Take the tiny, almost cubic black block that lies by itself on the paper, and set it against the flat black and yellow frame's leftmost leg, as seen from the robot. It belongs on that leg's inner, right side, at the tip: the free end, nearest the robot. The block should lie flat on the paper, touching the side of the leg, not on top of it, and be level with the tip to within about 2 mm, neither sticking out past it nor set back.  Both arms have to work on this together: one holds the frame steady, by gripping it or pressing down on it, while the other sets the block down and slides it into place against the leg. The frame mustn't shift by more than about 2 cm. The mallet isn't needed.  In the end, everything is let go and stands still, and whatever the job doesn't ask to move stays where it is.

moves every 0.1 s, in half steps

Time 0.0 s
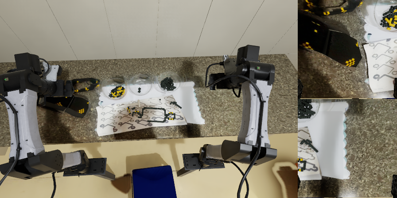C560 R582645354498587549600501504094 L405646344497588547600500507094

L527514507498500499460
L552526514497500497460
L571536521495500497460
L549522517499494498466
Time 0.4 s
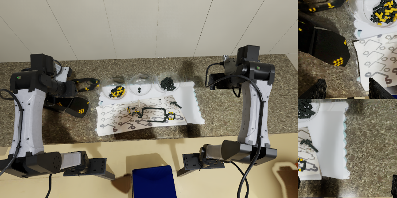C560 R582645354498587549600501504094 L414651346501590543600498502038

L542520519501490498475
L548526523501488498492
L561536526499490498500
L548526523501492498500
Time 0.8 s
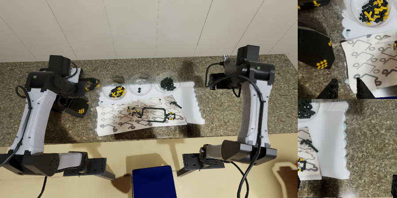C560 R582645354498587549600501504094 L424655348503591541600496502022

L545528526498488499500
L549530527498488499500
L565538529496490499500
L548532523498492499500
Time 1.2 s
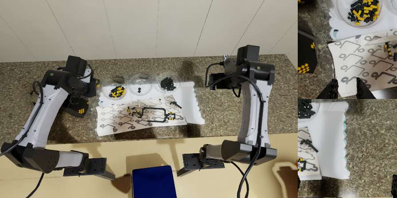C560 R582645354498587549600501504094 L434660351504592538600495503022

L545530526501490498500
L551530528501490498500
L565536529499492498500
L552532524498492499500
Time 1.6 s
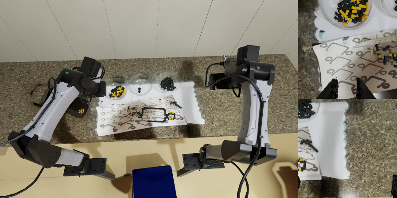C560 R582645354498587549600501504094 L442664353505593537600493504022

L549532525498490499500
L551532526498490499500
L567538528499494498500
L552526524501494498500
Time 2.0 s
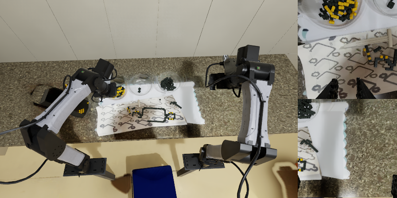C560 R582645354498587549600501504094 L453672356506594533600492505022

L553522528501492498500
L558520530501492496500
L574526534501494496500
L558516530503494497500
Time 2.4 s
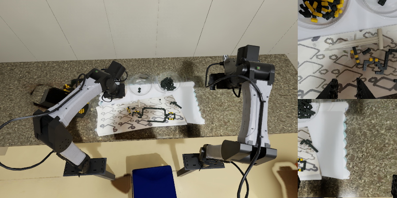C560 R582645354498587549600501504094 L463679358506595529599491506022

L558512532505494497500
L561510535503494495500
L575518538503494495500
L558516530503496497500
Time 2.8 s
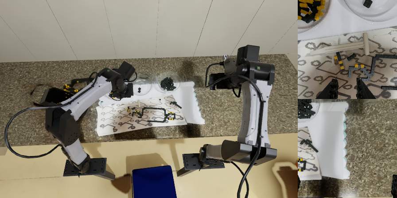C560 R582645354498587549600501504094 L473683362508596528599490507022

L559518526501496496500
L565518529501494496500
L580522534500496494500
L564520525
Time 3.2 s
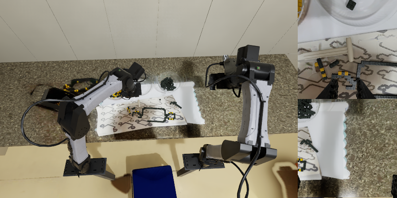C560 R582645354498587549600501504094 L483688365509596527599489507022

L560524522499496496500
L566522524497496495500
L582526528498496493500
L566524517495498495500
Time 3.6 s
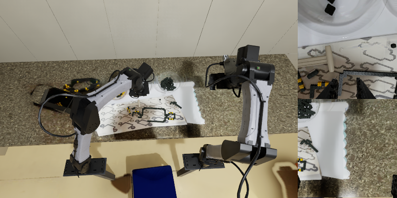C560 R582645354498587549600501504094 L493692369511596526599487508022

L560532509493498496500
L562532514493498494500
L570536516491498494500
L572546509489498495500
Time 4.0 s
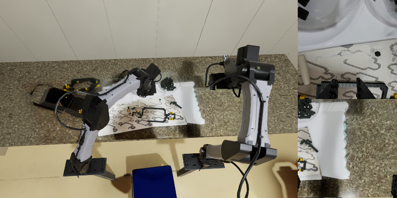C560 R582645354498587549600501504094 L502696373513596526598484509022

L564548502486498496500
L552544497486498498500
L531530494487500501500
L523526492487500501500
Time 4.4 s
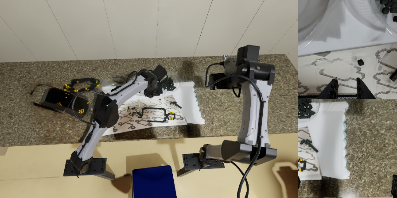C560 R582645354498587549600501504094 L512703376516596523598481510022

L521524491489500501500
L523526492489500501500
L520528489489500501500
L516528486489500503500
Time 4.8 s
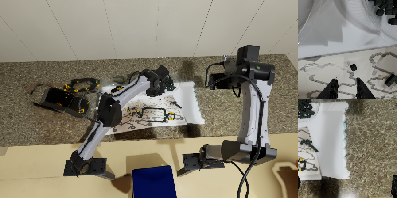C560 R582645354498587549600501504094 L515705377517596522597480510022

L514524485489500503500
L514522487491500502500
L512524487489500501500
L510524486489500503500
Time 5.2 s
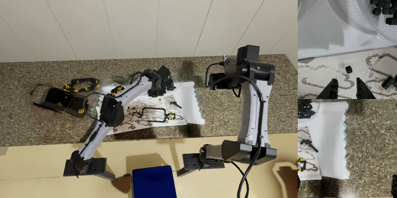C560 R582645354498587549600501504094 L517707378518596521597480511022

L507520487491500504500
L503520482491500504500
L497516479490502506500
L497514481491502504500
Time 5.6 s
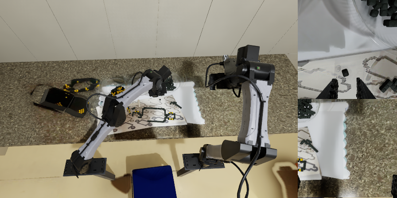C560 R582645354498587549600501504094 L518708378518596521597480511022

L497514481493502504500
L498514483493502504500
L498514485493500504500
L497512487495500505500
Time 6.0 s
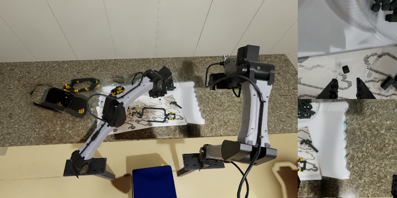C560 R582645354498587549600501504094 L518708377517597519597480511022

L498508493
hold
L501496504
L501496504
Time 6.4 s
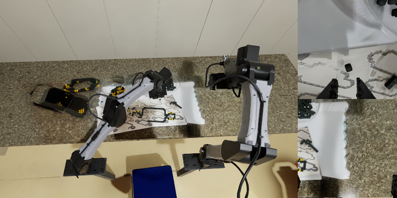C560 R582645354498587549600501504094 L518709376516597517598482511022

L501496504
hold
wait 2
L504506499503496503500
L509510498507492506500
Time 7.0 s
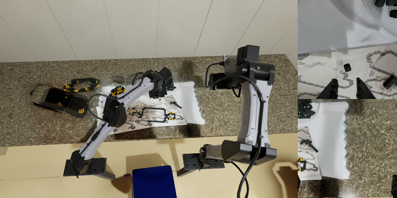C560 R582645354498587549600501504094 L518709376516597518598482512022

L512516495508490508500
L511520497511490511500
L503520503511490511500
L497516510512490509500
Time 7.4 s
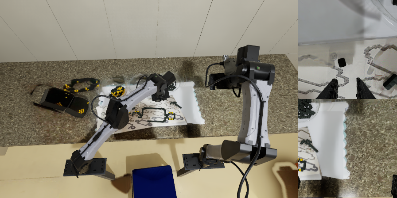C560 R582645354498587549600501504094 L521712373512597519598485515022

L493516517510492509500
L493520517509494506500
L494522515509496506500
L494518513509496506500
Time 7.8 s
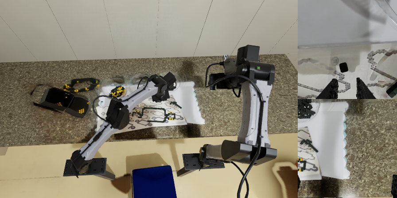C560 R582645354498587549600501504094 L521714373510597520598487517022

L495518511507498506500
L497516512507498506500
L496520509507498506500
L497518510507498506500
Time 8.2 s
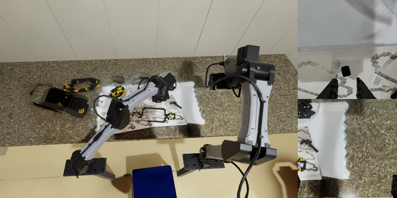C560 R582645354498587549600501504094 L520716373509598520598488517022

L497510510507498504500
L497508510507498504500
L497508510507498506500
L496510509507500506500
L496508509507500506500
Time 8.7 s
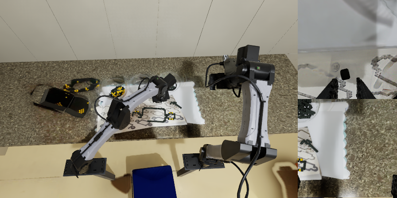C560 R582645354498587549600501504094 L520717374508597521598488517022

L496502507505500503500
L497502505
L497502503
hold
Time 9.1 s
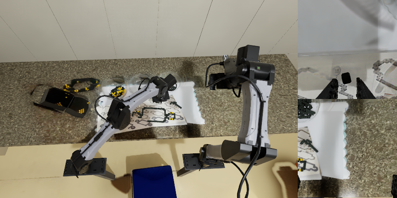C560 R582645354498587549600501504094 L520718375507597523598489518022

hold
hold
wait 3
L498496499500500500484
L500496500500500500484
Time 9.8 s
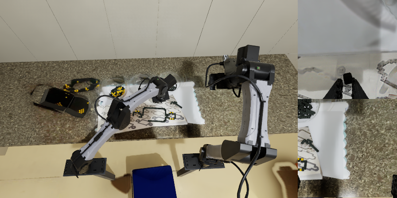C560 R582645354498587549600501504094 L520718375506597524598490518009

L501496498498500499494
L502496499
L502496499
L504496501
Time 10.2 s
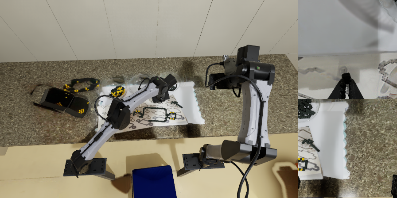C560 R582645354498587549600501504094 L520717375506597524598489518006

hold
L501504496
L498512493
L498514493
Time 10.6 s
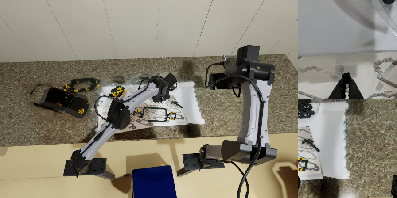C560 R582645354498587549600501504094 L520716375507597524598488518006

L499510496
L501506498
hold
L501496502
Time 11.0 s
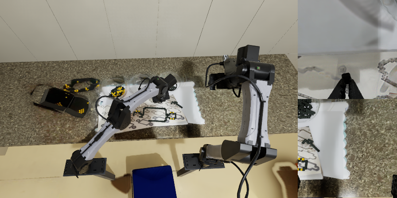C560 R582645354498587549600501504094 L520718375506597523598489518006

hold
R500500500500500500460 L498474499503500497500
R500500500500500500460 L497452497505500495500
R500500500500500500460 L488428491504486493500
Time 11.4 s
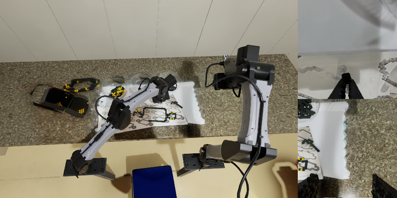C560 R582645354498587549600501504051 L520718374506597523598490518006

R500500500500500500460 L481398487505470489500
R480522497496500501460 L472388482503462488500
R460544494491500504474 L463386476501460490500
R444562492486500505492 L456398470500460494500
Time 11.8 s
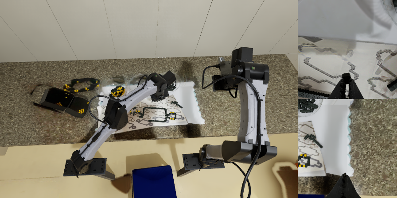C560 R578651354495590543600503506000 L517707372506597523594486532006

R442556493491502504500 L448418463496460499500
R446548494496506501500 L440432459493460502500
R448546494498508501500 L436438458492460506500
R449548497498510501500 L435446458492460506500
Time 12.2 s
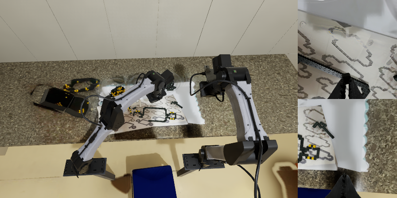C560 R568663351492594534600505508000 L511702366501598518587490548006

R449550499495510503500 L431450455494460507500
R449550499495510503500 L428454452494460509500
R448552501495510503500 L431458455498460506500
R446558500493510504500 L432466459501458504500
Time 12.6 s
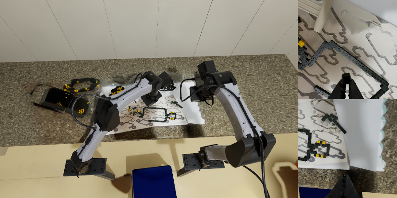C560 R558672349490595529599508508000 L502701358493599510578499563006

R446562502491508504500 L432472461503458503500
R443568504489508503500 L440480470508458500500
R444570502487508503500 L444486477510458501500
R442570501487508503500 L445492481513458499500
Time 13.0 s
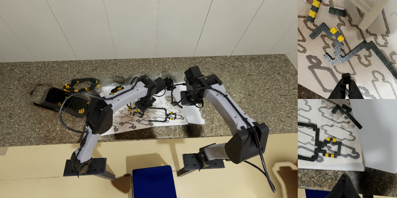C560 R549682348489597521599509507000 L493703350487599504566505575006

R440568501488508505500 L452500487514458502500
R436570498488506505500 L453506490514458502500
R435570495486506507500 L456508495516458502500
R439570496486506507500 L461514498516458502500
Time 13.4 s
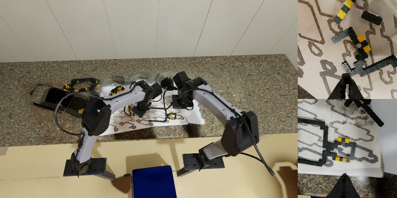C560 R540693348489598515599510506000 L487709345483599501551507586006

R445566496485506509500 L468512504515458504500
R454558494485504509500 L475510510516462502500
R465544493488504507500 L477504510514470504500
R471538492488502507500 L475500508511478505500
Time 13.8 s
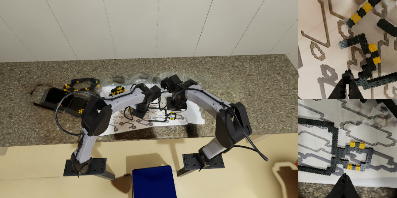C560 R534701348487599510599512504000 L486712345483599502538505592006

R476536490488502507500 L477494508509486504500
R479536486488502505500 L477494508507490504500
R481534485486500505500 L476494506507492504500
R481528485489500503500 L476492506507494506500
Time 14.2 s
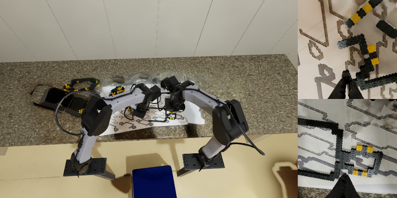C560 R532705348486599507599514503000 L486713345483599502535504594006

R483526487489500503500 L476492504507494506500
R483526485489500503500 L480488505505496503500
R486528484489500503500 L486486505506498502500
R488524484489500501500 L493484504
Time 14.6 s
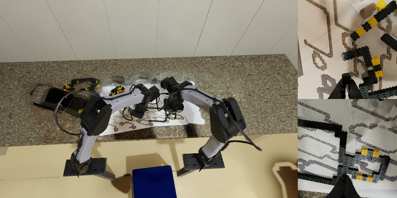C560 R531707348485599505599515503000 L483713345480598503533504594006

R490518483489500501500 L499486504
R492514483491502502500 L502492501
R493510486491502502500
R493510486492502500500 L502504499
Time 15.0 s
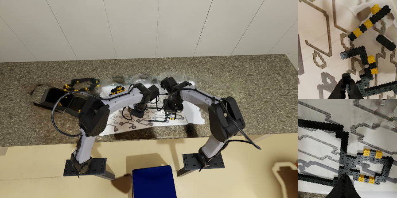C560 R530708348484599505599516503000 L483711346481598505533501594006

R494510484492500500500 L502504499
R495510486492500500500
R499506489
R502504492
